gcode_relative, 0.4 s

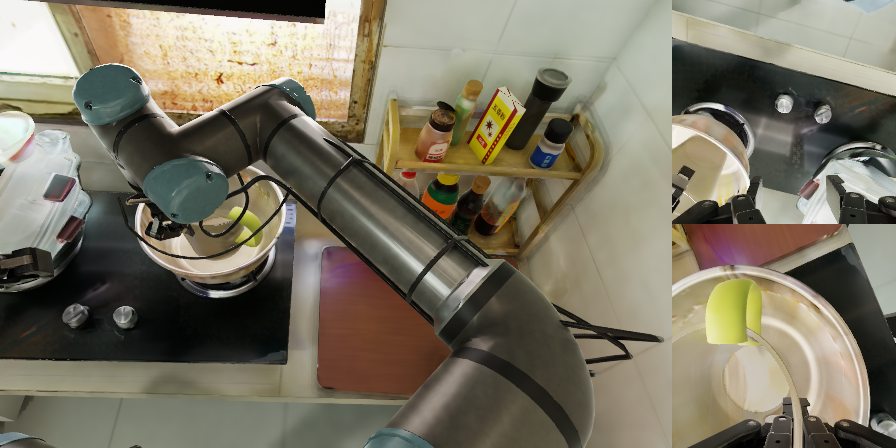R 420 253 294, 10 -4 -99, -93 36 -11, 6. L 261 407 407, 45 3 -89, -27 96 -10, 56. Camera 12 36 919, 57 -5 -82, 2 -100 7

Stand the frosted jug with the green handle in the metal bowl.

T1 G91 G1 X0.4 Y-0.1 Z-3.5 A0.0 B0.0 C0.0 S0.0
T2 G91 G1 X0.0 Y0.0 Z0.0 A0.0 B0.0 C0.0 S56.2
